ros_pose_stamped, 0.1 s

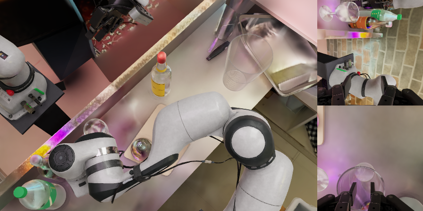R -93 10 96, -1 0 -100, -94 -34 1, 28. L 235 225 379, -86 14 -48, -49 -3 87, 57. Camera -26 -257 1213, 25 21 -95, 64 -77 0
right_pose: {position: {x: -0.0931, y: 0.0101, z: 0.0963}, orientation: {x: 0.820, y: -0.573, z: -0.006, w: 0.003}}
right_gripper: {position: 0.0285}
left_pose: {position: {x: 0.2350, y: 0.2255, z: 0.3792}, orientation: {x: 0.591, y: -0.626, z: -0.406, w: 0.308}}
left_gripper: {position: 0.0570}

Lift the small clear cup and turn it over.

right_pose: {position: {x: -0.0893, y: 0.0099, z: 0.0973}, orientation: {x: 0.820, y: -0.573, z: 0.000, w: 0.000}}
right_gripper: {position: 0.0279}
left_pose: {position: {x: 0.2351, y: 0.2255, z: 0.3791}, orientation: {x: 0.591, y: -0.626, z: -0.406, w: 0.308}}
left_gripper: {position: 0.0573}
